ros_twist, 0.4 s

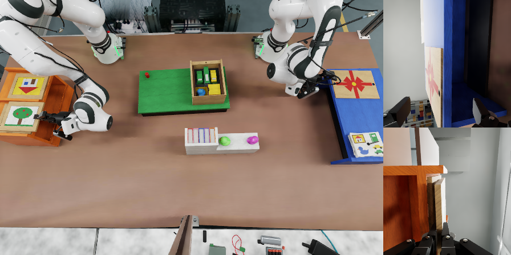R 518 -708 211, -8 -100 -1, 1 -1 100, 9. L 326 709 182, -1 94 -35, 0 -35 -94, 89. Camera 853 32 1049, -32 -1 -95, 0 100 -1

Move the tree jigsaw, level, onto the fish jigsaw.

right_twist: {linear: {x: 0.000, y: -0.001, z: -0.001}, angular: {x: 0.00, y: 0.00, z: 0.00}}
right_gripper: {position: 0.000}
left_twist: {linear: {x: 0.000, y: 0.000, z: 0.000}, angular: {x: 0.00, y: 0.00, z: 0.00}}
left_gripper: {position: 0.089}
